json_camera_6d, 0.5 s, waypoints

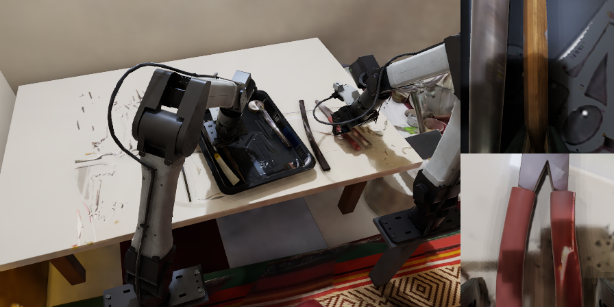R 345 -80 1040, -15 41 90, 88 -36 31, 73. L -22 -32 987, -13 40 91, 91 -31 27, 12. Camera 743, -1 -67 -75
{"right": {"position": [0.345, -0.080, 1.040], "rotation": [-0.453, -0.838, 0.305, 0.879, -0.361, 0.312], "gripper": 0.073}, "left": {"position": [-0.022, -0.032, 0.987], "rotation": [-0.393, -0.861, 0.322, 0.910, -0.313, 0.273], "gripper": 0.012}}

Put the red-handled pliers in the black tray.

{"right": {"position": [0.345, -0.079, 1.040], "rotation": [-0.455, -0.836, 0.306, 0.877, -0.363, 0.314], "gripper": 0.034}, "left": {"position": [-0.022, -0.032, 0.987], "rotation": [-0.392, -0.859, 0.330, 0.911, -0.310, 0.273], "gripper": 0.027}}
